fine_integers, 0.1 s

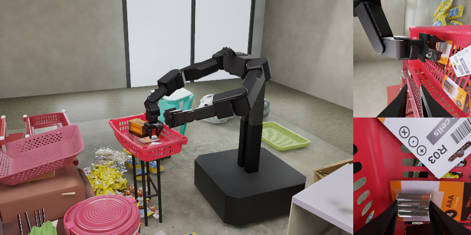R 549 -51 15, -1 2 -100, 98 22 0, 45. L 528 127 194, 17 -93 -31, -13 29 -95, 19. Camera 1013 1695 797, -31 -89 -34, -94 33 0
54864,-5061,1485,-19568,-24367,-142,4507,52778,12711,19420,-3217,24770,-18008,1887

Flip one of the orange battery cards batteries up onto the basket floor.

54862,-5098,1461,-19573,-24379,-125,3446,52788,12713,19420,-3222,24766,-18005,2376
